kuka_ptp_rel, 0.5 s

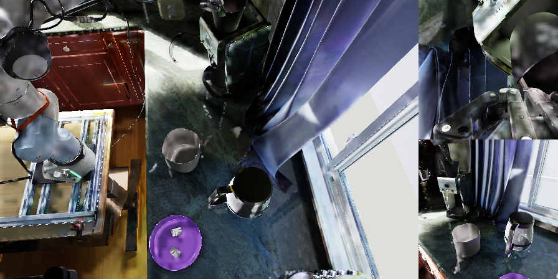R joints 5 6 28 -85 -22 110 64, 615 279 433, 43 -8 -90, 45 88 14, 6. Camera 520 -470 1023, 3 44 -89, 100 -7 0

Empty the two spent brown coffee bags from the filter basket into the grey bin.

PTP_REL {A1 -2.55, A2 -7.76, A3 -2.72, A4 -5.85, A5 8.91, A6 -4.55, A7 2.71}
GRIP(0.1)
